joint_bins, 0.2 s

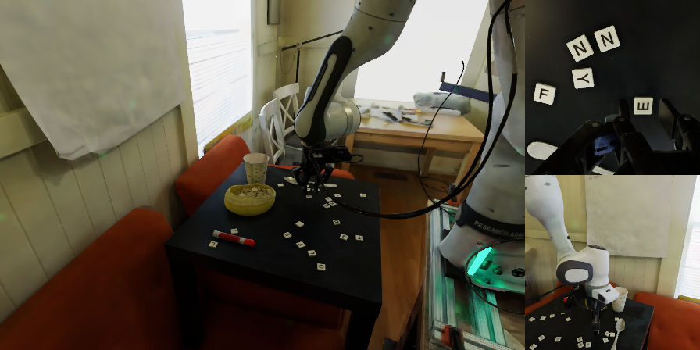R joints 4 22 -17 -142 22 162 18, 444 -135 26, -1 1 -100, 77 63 0, 34. Camera 206 666 520, 41 -78 -47, -88 -47 1

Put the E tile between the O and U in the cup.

128 128 128 128 128 128 128 99
